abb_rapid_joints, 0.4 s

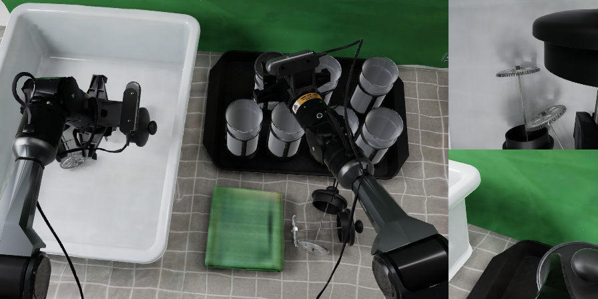R joints 23 124 -97 -2 -3 3, 585 -35 175, 85 38 -36, 40 -92 0, 46. L joints 0 105 -95 -9 66 95, 435 265 166, 30 -14 -94, -95 2 -30, 4. Camera 14 21 1014, 42 3 -91, 8 -100 0
T_ROB_R: MoveAbsJ [23.2,123.9,-96.9,-2.3,-2.8,3.0], vmax, fine, tool0;
T_ROB_R: g_MoveTo 46.1;
T_ROB_L: MoveAbsJ [-0.5,105.0,-94.9,-9.3,65.9,95.1], vmax, fine, tool0;
T_ROB_L: g_MoveTo 4.1;

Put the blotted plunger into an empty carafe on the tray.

T_ROB_R: MoveAbsJ [22.2,108.0,-76.4,-16.6,-19.1,22.3], vmax, fine, tool0;
T_ROB_R: g_MoveTo 46.5;
T_ROB_L: MoveAbsJ [-3.2,97.7,-99.0,-18.8,66.1,97.3], vmax, fine, tool0;
T_ROB_L: g_MoveTo 0.0;
